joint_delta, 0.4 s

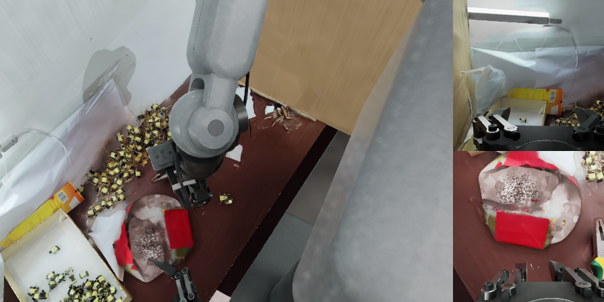R joints 32 70 -99 116 133 -26 45, 307 -6 95, 10 9 -99, 78 -62 2, 30. L joints 124 -69 -30 -135 -7 -1 -8, 292 191 218, 94 -15 -31, -16 -99 -2, 89. Camera 122 195 842, 21 -40 -89, -89 -46 0

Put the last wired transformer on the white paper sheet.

R484476440513515522498498
